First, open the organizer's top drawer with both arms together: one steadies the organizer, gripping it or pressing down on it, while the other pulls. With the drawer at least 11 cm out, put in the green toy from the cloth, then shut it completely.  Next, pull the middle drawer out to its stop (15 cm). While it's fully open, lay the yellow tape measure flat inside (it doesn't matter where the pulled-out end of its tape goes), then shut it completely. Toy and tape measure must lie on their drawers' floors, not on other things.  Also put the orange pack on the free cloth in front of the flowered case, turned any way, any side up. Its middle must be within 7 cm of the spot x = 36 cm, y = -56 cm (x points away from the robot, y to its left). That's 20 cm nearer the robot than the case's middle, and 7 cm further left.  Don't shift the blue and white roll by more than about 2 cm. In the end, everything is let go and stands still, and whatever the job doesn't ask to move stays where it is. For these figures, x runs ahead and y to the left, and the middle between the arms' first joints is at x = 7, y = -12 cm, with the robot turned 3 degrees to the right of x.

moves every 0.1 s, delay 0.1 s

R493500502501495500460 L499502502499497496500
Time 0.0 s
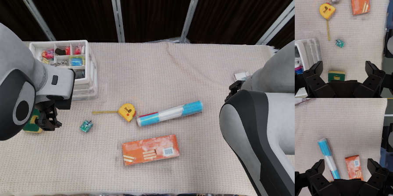C568 R563641288500600500497500400085e561556170 L439642293500600498499498400085e435554177

R487500505502490500460 L497505503497494493500
R477501507503486500460 L495508506495490489500
R474502509503483500460 L495509508495489487500
R472502510503482501460 L496508508495488486500
R473502510503482501460 L495508507495488486500
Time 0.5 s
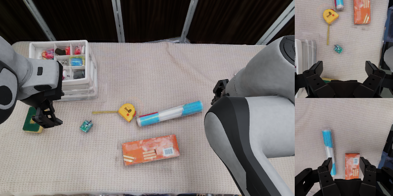C568 R551642292499600505525505403046e564555171 L437646295521598493516489402085e434552185

R473501510503481500460 L496508508494488485500
R472501510503481500463 L495509509495489485500
R473501510503482500472 L494509509495489486500
R474501510503482501480 L495508508495488486500
R473501510503482501489 L495508508495488486500
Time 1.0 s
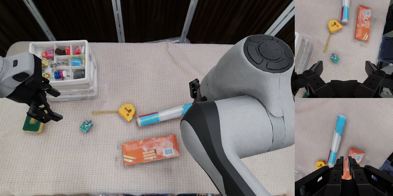C568 R537642296496599510558511419002e568553177 L434651299548588492534473410085e431549197

R472501511503482501500 L495508508495488486500
R472501511503481500500 L495508508495489486500
R473501510503481500500 L495508509495489485500
R473501510503482501500 L494509509495488485500
R473502510503482501499 L494509509495488486500
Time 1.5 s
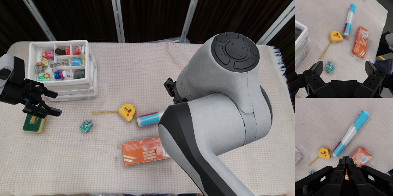C568 R522642301492599515582515445001e569551184 L431656302570571498544454423085e428548210

R472502510503481501499 L494508509495488486500
R472502510503482501499 L495507509495488486500
R473502511503482501499 L494509509495488486500
R473503511503481500499 L494509509496488486500
R472503510503481500499 L494508509496488486500
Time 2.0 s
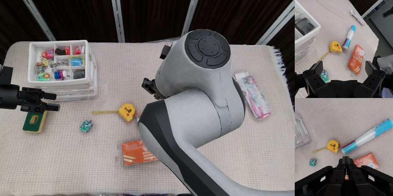C568 R509643306486598517595518476001e569549193 L429660306584553509546437437085e425549223

R472503510503482501499 L494508509495488486500
R472503510502482501499 L493508509495489486500
R472504511502482500499 L493509509495488486500
R471503511503482500499 L493509509496488486500
R472503511503481501499 L494509509496488486500
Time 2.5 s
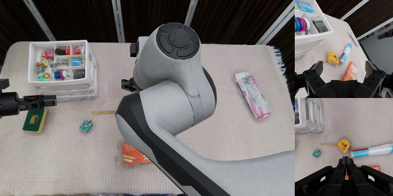C568 R492645311480597517597518515001e564547204 L425665310592529527539419456085e421555240

R473504510503481501499 L493509509495488486500
R472504511503482501499 L493509509495488486500
R471504510503482500499 L493508509495488486500
R471504510503481500499 L493509510495487486500
R472504511503481501499 L494509509495488487500
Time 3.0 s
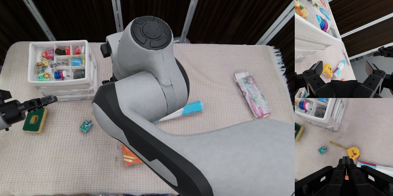C568 R478646315474596514585516550001e557548214 L421670315588509547524407472085e416561251

R472505511503482501499 L495509508496488487500
R472505511503482500499 L496505506498493492500
R471505511503481500499 L498503503499496496500
R471505510502481501499 L499499503
R472505510502482501499
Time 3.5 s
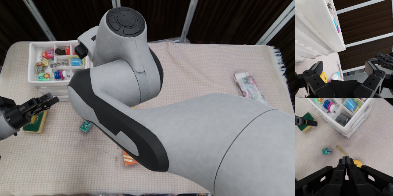C568 R463649320469595510562512578001e548551224 L420672317582500557515403479085e413566256

R472505510503482500499
R471505510503481500499
R471508509502481500499
R473509510502482500499
R474512510503482500499
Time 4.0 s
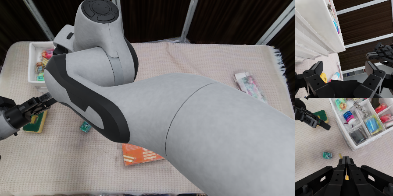C568 R448652325467594504531507595001e539555233 L420672317582500557515403479085e413566256

R475512509503482501499
R484508506501489501499
R488506506501492500499
R488506504501490500499
R486509504501491500499
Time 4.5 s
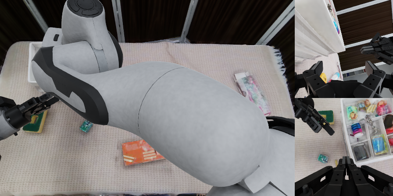C568 R439657327466594500507503600001e533560240 L420672317582500557515403479085e413566256

R490509505501493500499
R495503503501496500499
R495502502500496500499
R494504503500495500499
R493506504500496500499
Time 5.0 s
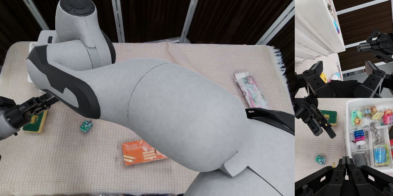C568 R435659329466594498497501600001e530564244 L420672317582500557515403479085e413566256

R494505503501496500499
R494504502501495500499
R496503502
R498502502
hold
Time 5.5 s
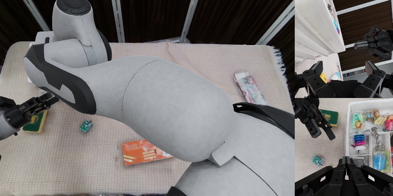C568 R433661330466594497492500600001e528566246 L420672317582500557515403479085e413566256

hold
hold
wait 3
R499508502 L498502507
R497514504 L497504514
R497515505 L496505521
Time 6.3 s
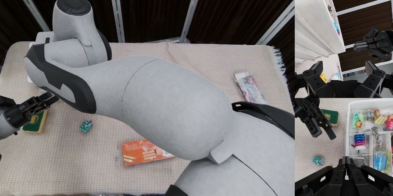C568 R433663330466594497492501600001e528566246 L419672319582500557515403479085e413566257

R498511503 L496505523
R499506501 L496502517
R500506500 L498501511
R500505500 L499500505
R500503500 L500499503
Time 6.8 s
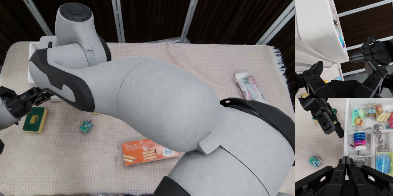C568 R432668331466594497492500600001e526569249 L418673327582500557515403479085e413569260

R499502500 L500498502
R499503500 L500497501
R499503500 L500495500
R499503500 L500495500
R499503500 L500495499
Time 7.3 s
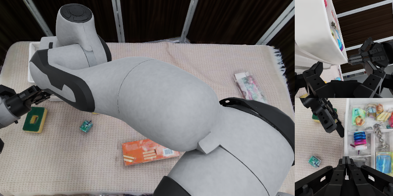C568 R432668331466594497492500600001e526569249 L418672328582500557515403479085e413568259

R500503500 L500495499
R500503500 L500495497
R500503500 L501495496
R500503500 L502496487
R500503500 L503496479
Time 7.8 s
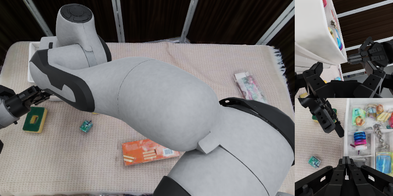C568 R432668331466594497492500600001e526569249 L418672326582501557515403480085e413567258

R500503500 L504495469
R500503500 L505496465
R500503500 L505496463
R500503500 L505496464
R500503500 L505496465
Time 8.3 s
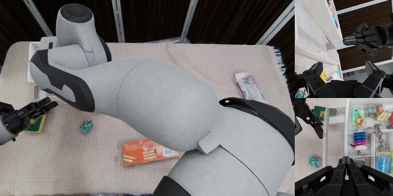C568 R432668331466594497492500600001e526569249 L420672309582501557515403480085e412563252

R500503500 L505496466
R500503500 L503496479
R500503500 L502496488
R500503500 L502496492
R500498500 L502497492
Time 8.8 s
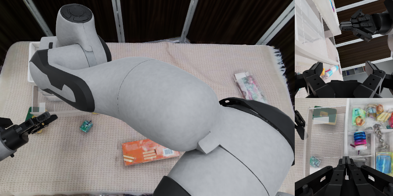C568 R432668331466594497492500600001e526569249 L421672298582501557515403480085e411561249

R500494500 L502499496
R500488500 L501503498
R501483500 L501508496
R502487499 L500507496
R501495499 L500503495
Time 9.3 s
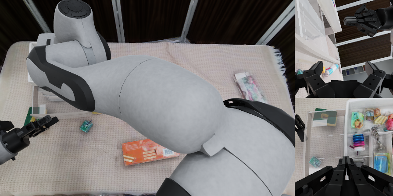C568 R432664331466594497491500600001e527568248 L422674296582500557515403479085e410562249

R501499500 L500499494
R500498501 L500499491
R500497501 L500499490
R500498500 L501499491
L501499492
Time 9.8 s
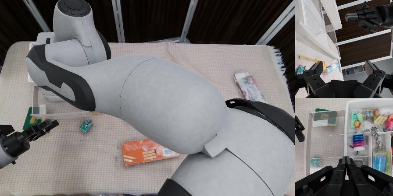C568 R432664331466594497491500600001e527568248 L422674293582500557515403479085e409563249

L501499495
L500499497
L500499498
L500499498
hold
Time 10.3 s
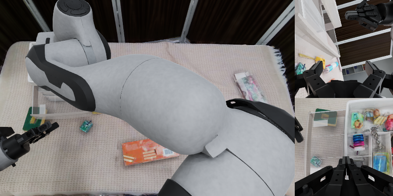C568 R432663331466594497491500600001e527567248 L422674292582500557515403479085e409563249

hold
hold
hold
R502498493502496499540 L491500499
R503497486504491498540 L483500499
R503494476506487497540 L470500498
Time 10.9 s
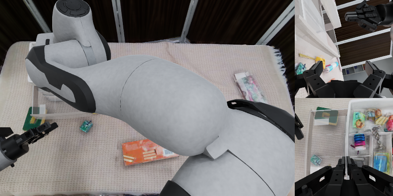C568 R433663328468595497485498599012e528566246 L419674291582500557515404479085e407563249

R504494473507484497540 L466501497
R505495472507483497540 L464501496
R505495473507483497540 L465501497
R505495474508483497537 L465501497
R504495473508483497528 L464501497
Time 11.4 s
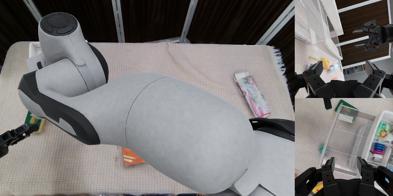C568 R435660314474597501454487588054e532559237 L401674290582500557515404479085e400568251

R505497475508483496520 L465501497
R505500478507483496512 L466500498
R504503480507483497500 L479501499
R504504482507483497500 L490501500
R504507484508483497500
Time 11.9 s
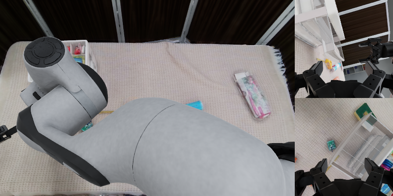C568 R437660302480598507427481565074e536555230 L388674288582500557515403479085e394573252

R503508486508483497500
R503512488508483497500
R503513490507483497500
R502516492507483497500
R502518494507483497500
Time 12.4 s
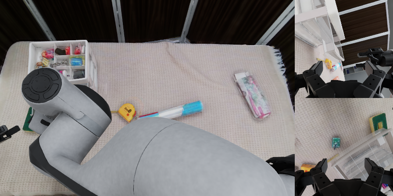C568 R439666295483598514409479535074e537554228 L388674288582500557515403479085e394574252

R502521496508483497500
R501522498508483497500
R501522499508483497500
R501522499507483497500
R501523498507483497500
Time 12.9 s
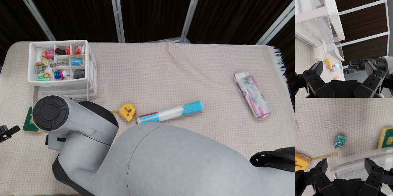C568 R441676294484596522402482504074e535555229 L388674288582500557515403479085e394574252

R501523499507483497500
R501523498508483497500
R501522499508483497500
R500513499504491498500e499505512
R500511500503493499500e500505512
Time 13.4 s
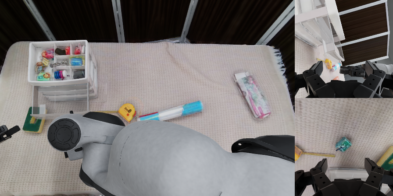C568 R442689292482594529405490471074e531559234 L388674288582500557515403479085e394574252

R500510502505489498500
R500516498505490498500
R498510498502495499500
R498505501502496500500
R499505501502494500500
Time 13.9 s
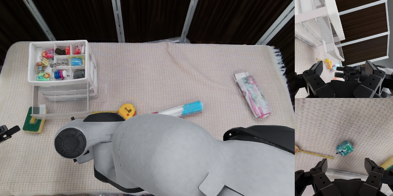C568 R442693292480593532410496457074e529561237 L388674288582500557515403479085e394574252

R500509499502494499500
R499509499502495499500
R498507500503495499500e498504507
R499505500502496500500e500504508
R500504501
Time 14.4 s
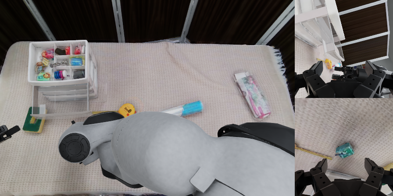C568 R443696291479592534414500449074e527562238 L388674288582500557515403479085e394574252

R499502501501498500500
R497502499
R498501500
R498501501
hold
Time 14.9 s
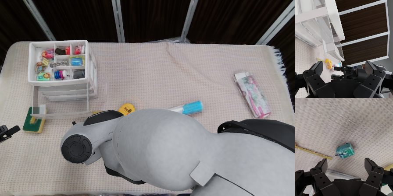C568 R443697291479591535415500447074e528562239 L388674288582500557515403479085e394574252

hold
hold
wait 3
R499508502
R497516505
R495523507
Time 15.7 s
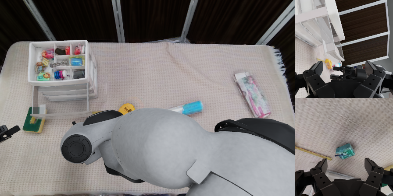C568 R442700292479591535415500447074e526564241 L388674288582500557515403479085e394574252

R495520508
R496515506
R497511505
R497510504
R497508503
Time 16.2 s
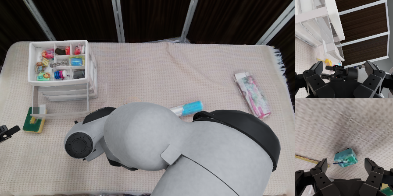C568 R440709295479591535415500447074e520570245 L388674288582500557515403479085e394574252

R497507502
R498506502
R498506503
R498505503
R498504502
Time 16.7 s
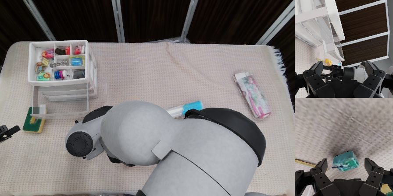C568 R440712297479591535415500447074e518573247 L388674288582500557515403479085e394574252

R499502501
hold
hold
hold
hold
R500500499499500500460
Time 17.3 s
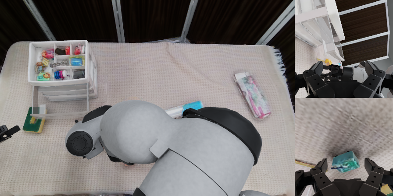C568 R439713297478591535415500447074e517574247 L388674288582500557515403479085e394574252

R500499499499500500460
R501499499499500500460
R501499500500500500460
R501499499500500500460
R500499500500500500460
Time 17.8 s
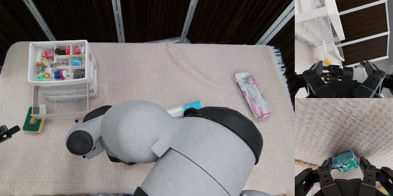C568 R439713297478592534415500447055e518574247 L388674288582500557515403479085e394574252

R500499499500500500460
R500498499
R502493498
R503488496
R506476491
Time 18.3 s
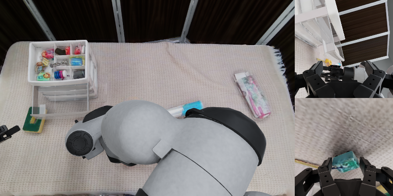C568 R440710296478591534415500447055e520571245 L388674288582500557515403479085e394574252

R508468488
R510463487
R510465487
R510463490499506500490
R511459493500512500490
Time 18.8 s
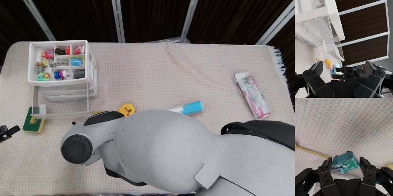C568 R444692290479591535413499450055e531560236 L388674288582500557515403479085e394574252

R510459496500516499490
R509465497500518499490
R502470505499519499490
R496471511500519500490
R485480518500516500490
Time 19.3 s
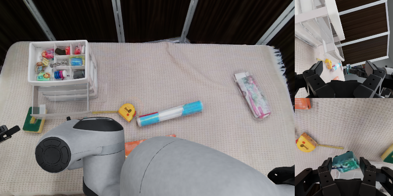C568 R447673291492591540402499482055e537554226 L388674288582500557515403479085e394574252

R479489521500513500490
R474499525499509500490
R472502526500507500490
R472502525500507500490
R472502524500506499490
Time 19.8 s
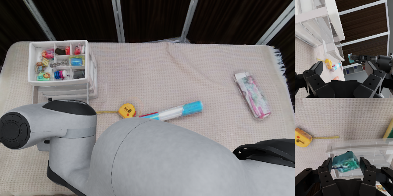C568 R436670302499591540400499499054e531558232 L388674288582500557515403479085e394574252

R472502525500506499490
R473503525500507500490
R476509521500506500490e480524521
R481513517500505500490e483522519
R487512512500504500490
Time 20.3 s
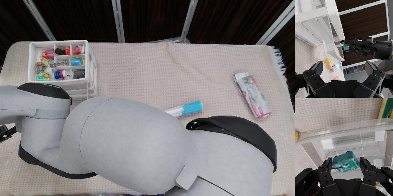C568 R423674314504592540401500511054e520569242 L388674288582500557515403479085e394574252

R493512506
R497512501501502500490
R499513501
R499511502
R499508502
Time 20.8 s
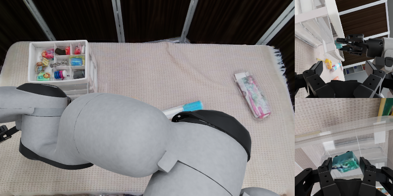C568 R421680316505592540401500514054e516573245 L388674288582500557515403479085e394574252

R499506501500501500490
R499507501
R498507501
R498507501
R498505501
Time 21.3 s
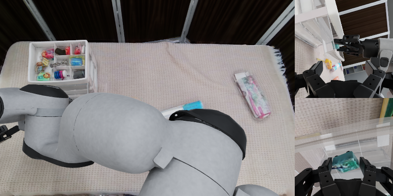C568 R421683315506592539401500515054e515575246 L388674288582500557515403479085e394574252

R499503502
R499501502
R498501501
R498501501
hold
hold
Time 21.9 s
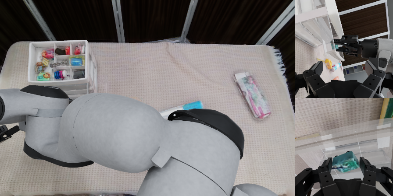C568 R421684316506592540401500515054e515575246 L388674288582500557515403479085e394574252

hold
hold
hold
R500500500500500500515
R500499500500500500515
R500499500500500500515
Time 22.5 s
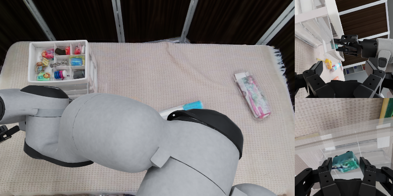C568 R421684316506592540401500515060e515575246 L388674288582500557515403479085e394574252

R500499499500500500510
R501497499
R501495498
R501482497
R501470496499501500500
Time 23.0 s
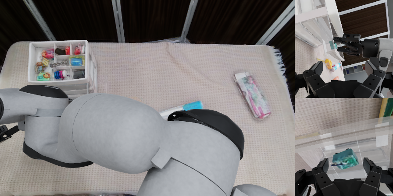C568 R421681316506591540401499515070e516574246 L388674288582500557515403479085e394574252

R503470499496508503500
R506479503493513506500
R506491507492515508500
R506494507492516508500
R505493505492515508500
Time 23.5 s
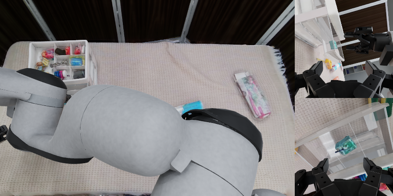C568 R423671318504595530408491538070e520571246 L388674288582500557515403479085e394574252

R505493505492515507500
R506493506493516507500
R505493505493516508500
R505493505492515508500
R506492506492515508500
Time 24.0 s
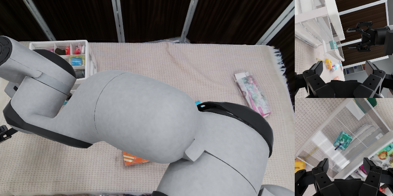C568 R426667322497599516426486565070e523570248 L388674288582500557515403479085e394574252

R505493506492515508500
R504493505493515508500
R504494505493516508500
R506494506492516508500
R505495505492515508500
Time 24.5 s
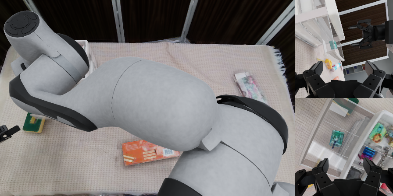C568 R428664326486599505451488587070e527570250 L388674288582500557515403479085e394574252

R505495506493515508500
R505497505493516508500
R505498505493516509500
R505499506493515509500
R505500505493515508500
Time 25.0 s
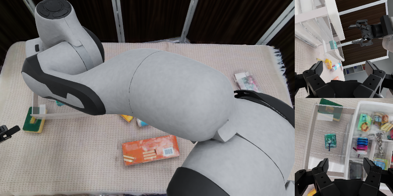C568 R431663330471596499481495598070e531569252 L388674288582500557515403479085e394574252

R503501503495510505500
R502500501497506504500
R500499499499503502500
hold
hold
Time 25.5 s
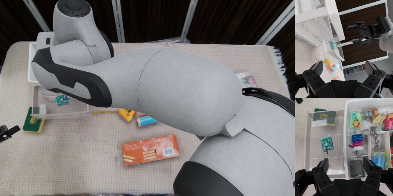C568 R432664331466594498492500600070e533568253 L388674288582500557515403479085e394573252

hold
L509500500
L517500501
L530500502
L535500504
L537500504
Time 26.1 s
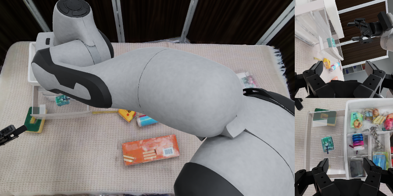C568 R432663331466594498492499600070e533568252 L398674289583499556514403479085e397570252

L536500504
L533500503
L528500503
L521500502
L517500502
